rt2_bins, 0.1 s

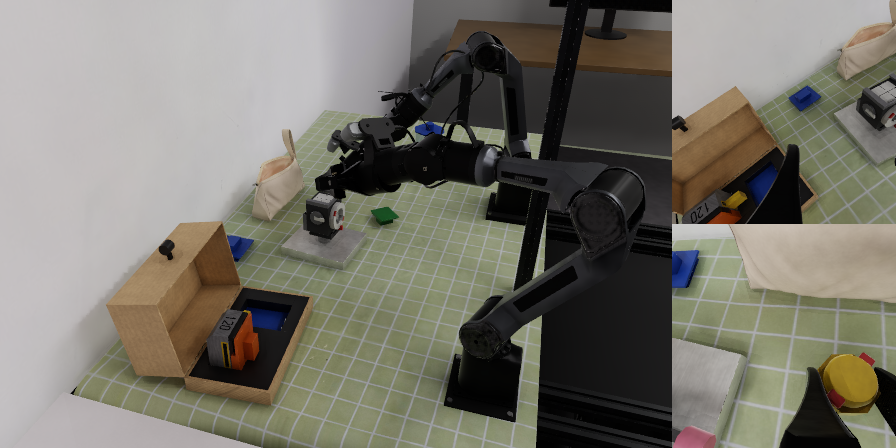R 428 -179 55, 64 21 -74, 13 -98 -16, 40. L 292 181 273, 83 -38 -42, -49 -84 -21, 65. Camera 0 1059 745, 27 -81 -52, -95 -32 0

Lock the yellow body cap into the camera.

0 121 129 129 135 136 123 255 126 117 127 120 126 124 92
